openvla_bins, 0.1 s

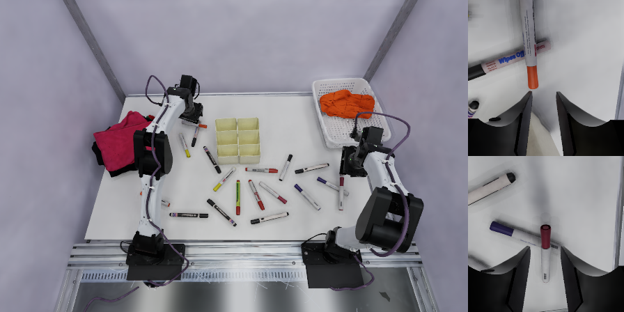R 426 63 973, 11 13 99, 98 13 -13, 34. L -156 -166 1121, -5 10 99, 30 -95 11, 28. Camera 970, -2 -51 -86

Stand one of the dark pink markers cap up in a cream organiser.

128 128 128 127 127 128 105 128 128 128 128 128 128 81
